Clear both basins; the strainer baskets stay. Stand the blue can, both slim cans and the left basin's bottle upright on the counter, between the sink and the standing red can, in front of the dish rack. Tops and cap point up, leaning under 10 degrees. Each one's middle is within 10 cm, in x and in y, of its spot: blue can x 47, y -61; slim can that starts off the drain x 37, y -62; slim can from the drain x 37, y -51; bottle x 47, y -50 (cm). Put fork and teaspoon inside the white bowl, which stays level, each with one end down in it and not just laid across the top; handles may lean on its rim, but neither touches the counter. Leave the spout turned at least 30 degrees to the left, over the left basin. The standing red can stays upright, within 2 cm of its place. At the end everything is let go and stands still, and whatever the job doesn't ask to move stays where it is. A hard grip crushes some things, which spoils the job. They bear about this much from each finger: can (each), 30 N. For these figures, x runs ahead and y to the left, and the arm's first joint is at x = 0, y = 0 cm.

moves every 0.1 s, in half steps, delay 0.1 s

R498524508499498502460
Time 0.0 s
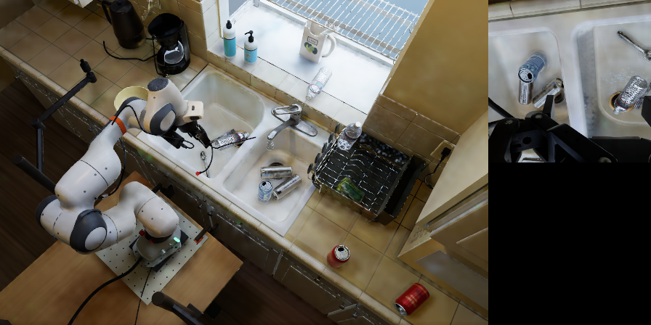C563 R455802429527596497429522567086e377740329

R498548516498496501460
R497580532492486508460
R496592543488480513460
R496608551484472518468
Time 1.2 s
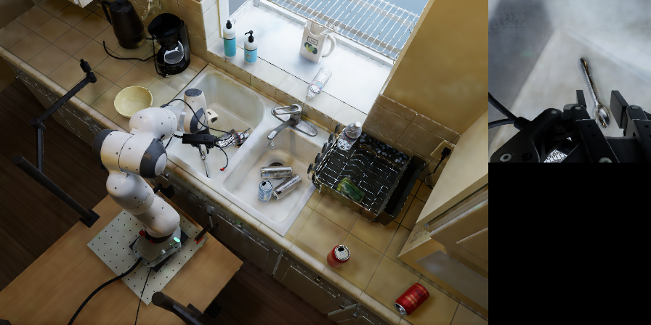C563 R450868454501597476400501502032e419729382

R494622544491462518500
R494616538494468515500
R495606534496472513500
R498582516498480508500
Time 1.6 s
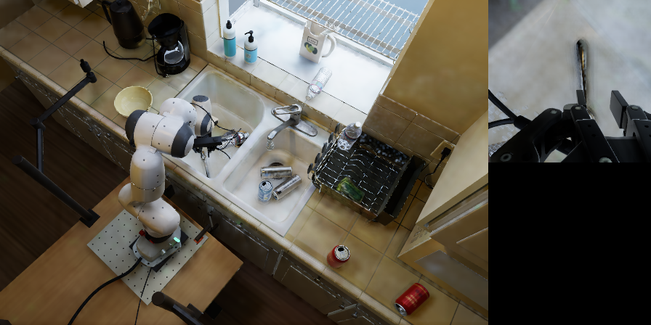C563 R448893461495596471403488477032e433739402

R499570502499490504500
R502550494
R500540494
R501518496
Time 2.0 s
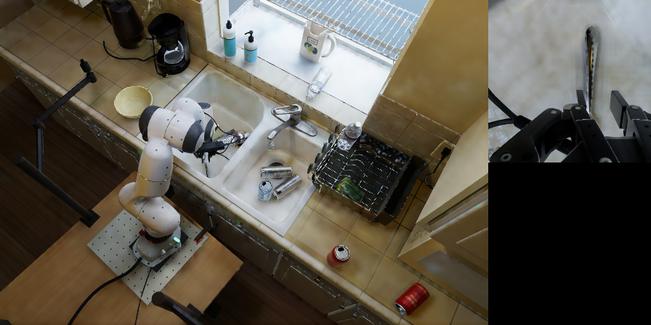C563 R448905460494595470405486473032e438746410

R502504501
hold
hold
hold
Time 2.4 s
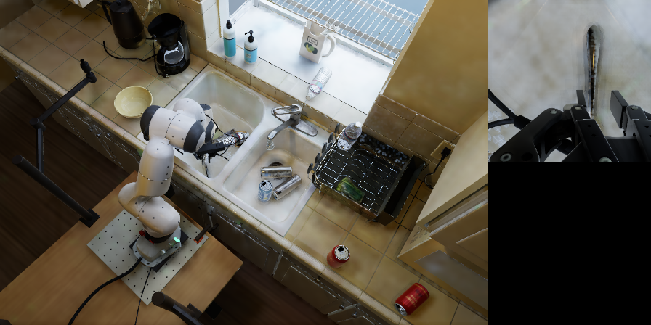C563 R448905460495595470405486473032e439748411

hold
R501516498500504500500
R501532496500508500500
R501540496
R501534496
R499520498
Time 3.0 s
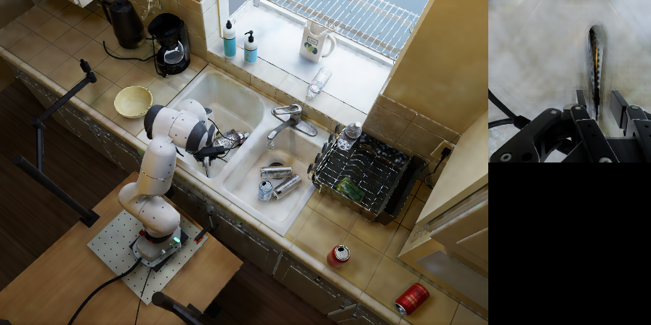C563 R448912459494595470404486476032e441751413

R499516498
R499512498500500500468
R501508498500500500468
R499504502500500500472
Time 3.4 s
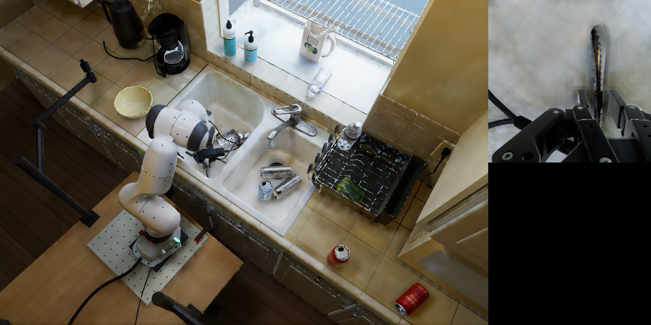C563 R448913458494595470404486476014e441752414

R500504500500500500482
R500502500500500500490
R500502500500500500490
R500502500500500500490
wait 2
R499476502
R499448502
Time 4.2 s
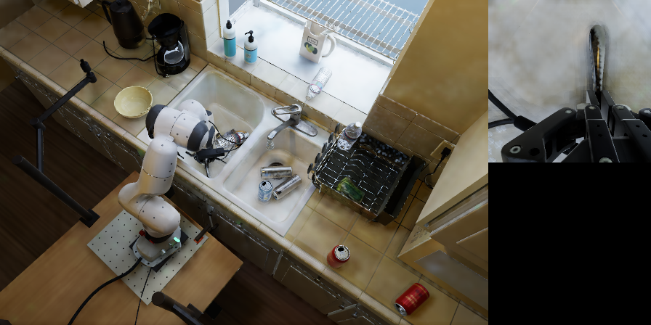C563 R448913459494595470404486476010e440750413

R490410507498506499490
R477394508498510501490
R454386524494516500490
R438384535490524499490
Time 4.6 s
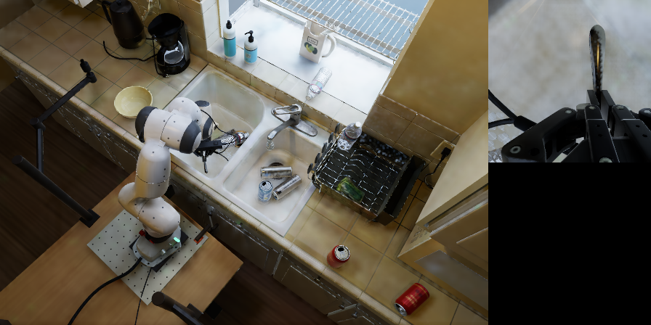C563 R444893462493595469402487484010e434742405

R427380544490526499490
R430382543491526502490
R431386537493526502490
R431386537494526500490
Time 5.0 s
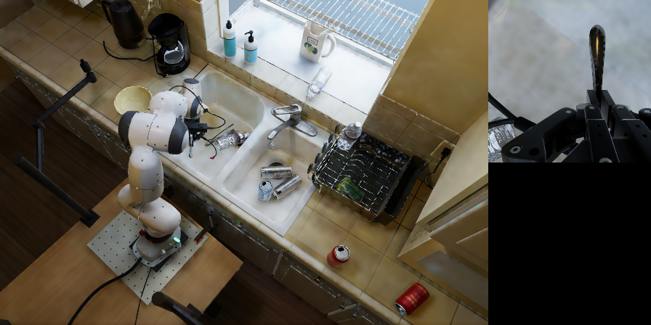C563 R429869471487593465401487504010e425735399

R422386540496528501490
R418388539496528501490
R414398540495528503490
R408404540495526505490
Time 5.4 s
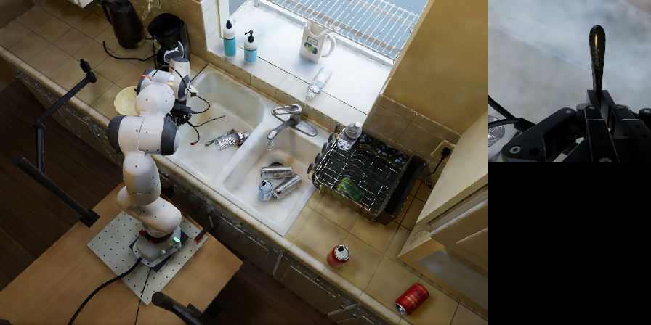C563 R413846480480592466404488526010e420732395

R395416541495526505490
R389424541494526507490
R378442542492528508490
R377452544489530509490
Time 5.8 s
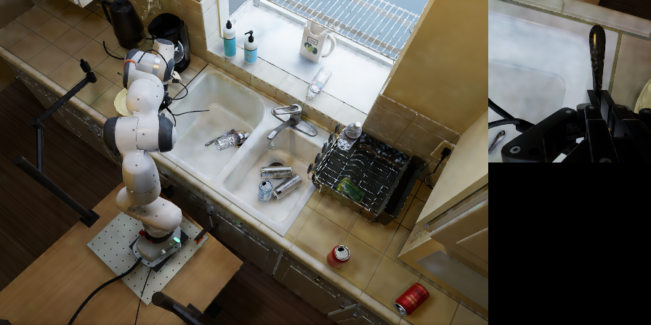C563 R389830489469589467412487546010e417734398

R378474542484528512490
R379492539481528515490
R406518530482524514490
R431530522487518511490
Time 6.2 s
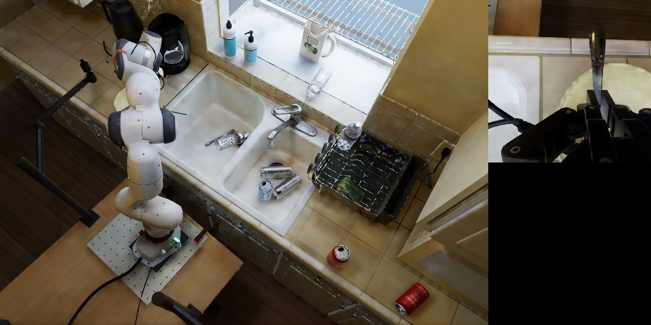C563 R364831498454581464426487566010e417740409

R461536512492510506490
R477540506497504503490
R491534502
R498528499
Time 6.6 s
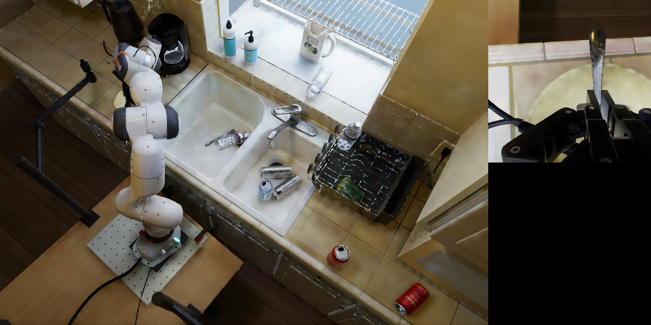C563 R360839499451579463429488569010e417744414

R499516498
R499512498
R498504499
hold
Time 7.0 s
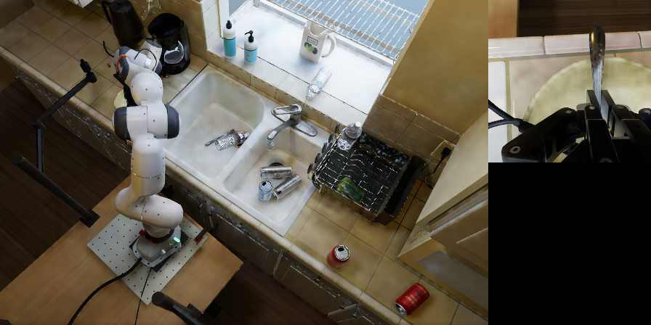C563 R360842499451579463428488569010e418744415

hold
hold
R500500500501500502522
R500500500500500500522
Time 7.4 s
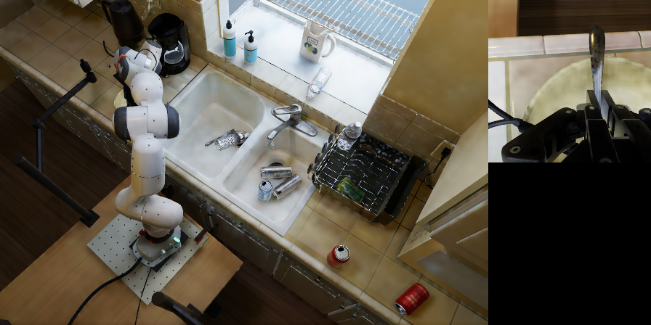C563 R360842499451579463428487569010e418744415

R501500498500500500522
R498496499500498500512
R505472504
R514448510
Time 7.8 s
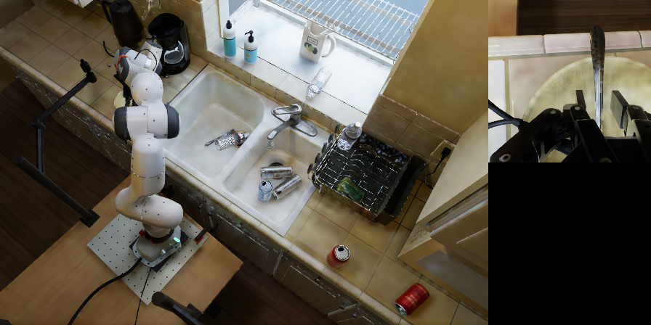C563 R360841499451579463428487568032e418744414

R526440511
R533450509
R556476509499504496500
R578488510500504494500
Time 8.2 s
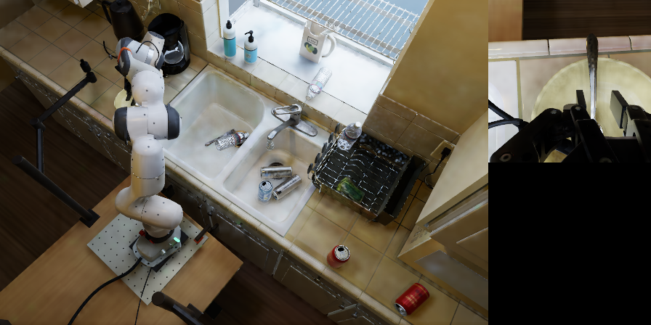C563 R370830502452580464429489569032e420743413

R606506507498504491540
R623518508498506491540
R628528509499506489540
R629530507499506489540
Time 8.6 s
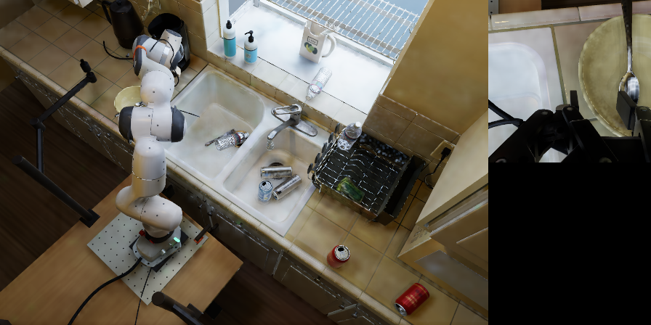C563 R393834504456583466432494573054e424744413

R625534506499506487534
R624540504499506489525
R622548503499506487515
R619554505501508488506
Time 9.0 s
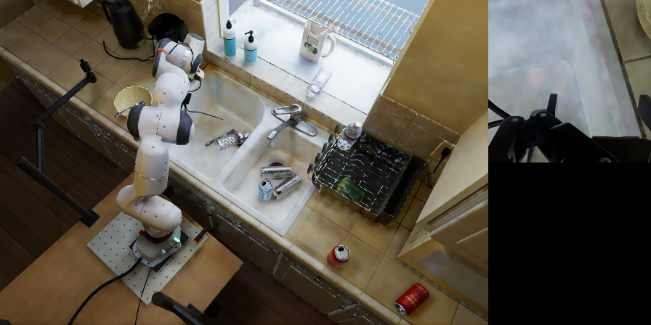C563 R420842504462586467435500576088e430747414

R615560504501508488500
R615564504499506487500
R613572505500506485500
R609574506502508486500
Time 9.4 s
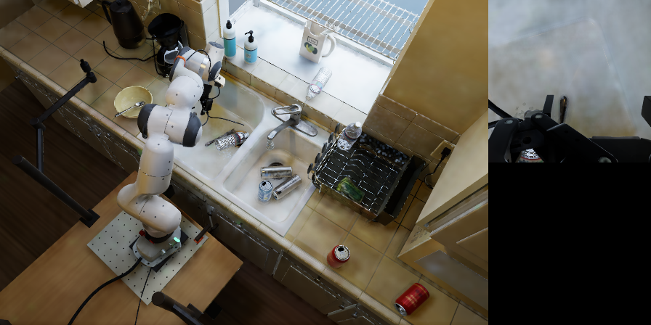C563 R445856505469590469440506580088e437752417

R608576501502508486500
R610576500502506486500
R608578501502506484500
R606578501502506484500
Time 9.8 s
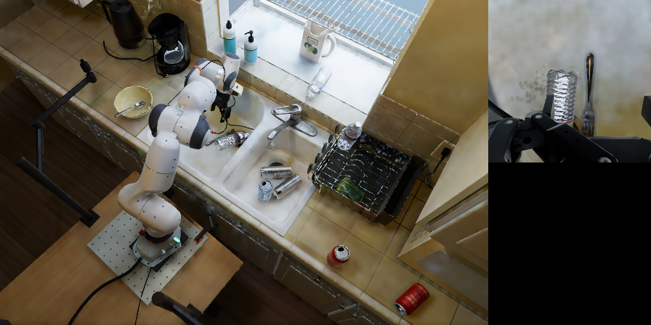C563 R469873504477593473446511583088e443761421

R600576499504506487500
R594578498503506488500
R564572493503504490500
R535564493502502494500
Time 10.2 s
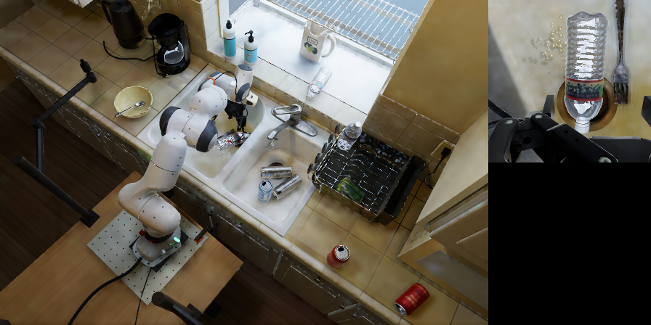C563 R488891503484596476451514586088e449770424

R506548493
R500540492
R497520495
R500504500
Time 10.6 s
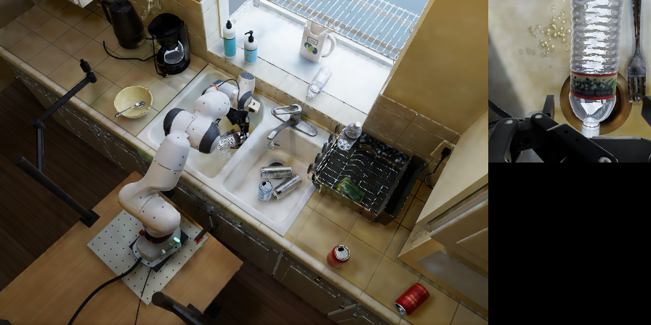C563 R488898502485596476451514586088e450773425

R500496500
hold
hold
hold
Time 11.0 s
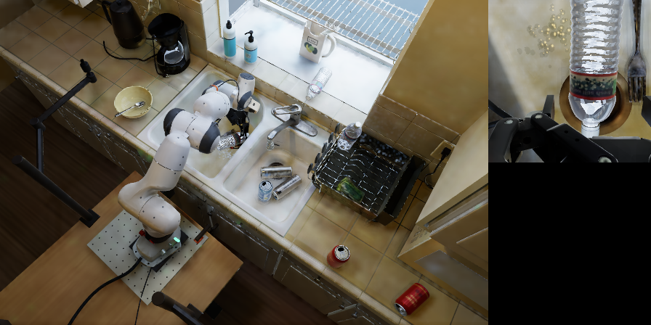C563 R488897502485596476452514586088e450773425

R495518495506502502500
R491538489510504503500
R486558484510504503500
R485562485
R487554494
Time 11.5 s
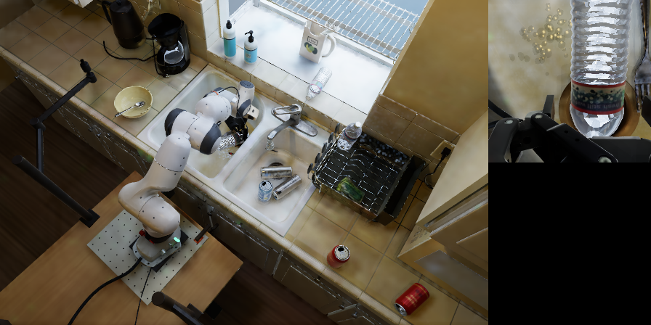C563 R486907499484597481453510588088e451774425

R492546498
R497530497
R499522498
R500512500502500501460
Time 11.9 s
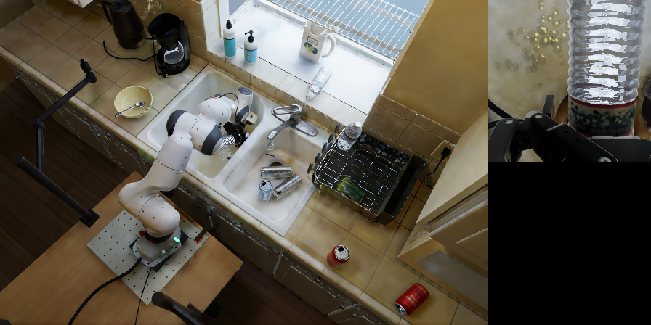C563 R485915498483597481453509588086e452777426

R499506502502500501460
R499502502500500500460
R500500500500500500460
R500500500500500500460
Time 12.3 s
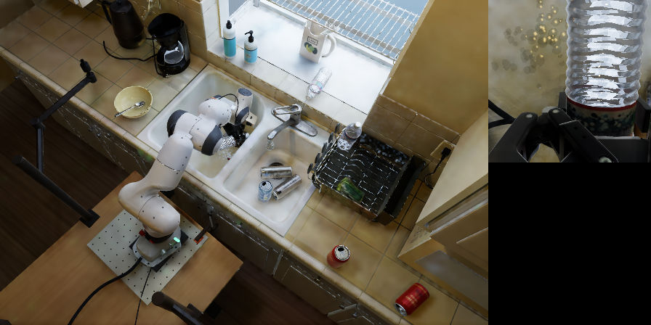C563 R485915498483597481453509588065e452778426

R500502500500500500460
R500500500500500500460
R500474500
R500446500
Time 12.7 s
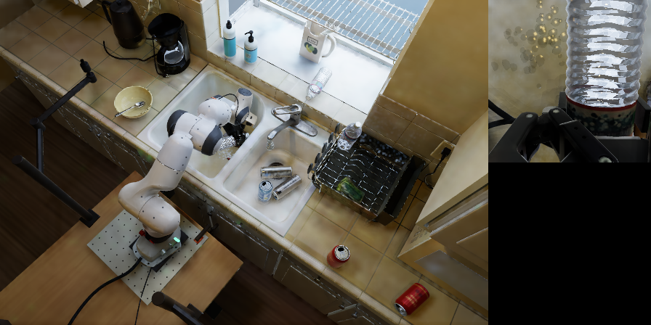C563 R485912498484597481453509588065e451774424

R491408493499496502490
R482392484501492502490
R473382470505484504490
R470376458505480504490
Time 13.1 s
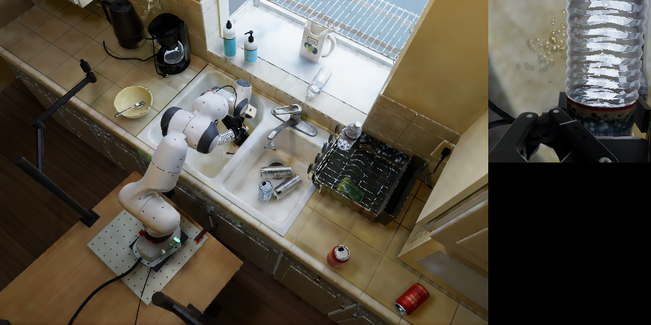C563 R481889494484597482445507583065e446759416

R471374448507480504490
R475376447510480507490
R486382434514482510490
R494384426516482511490
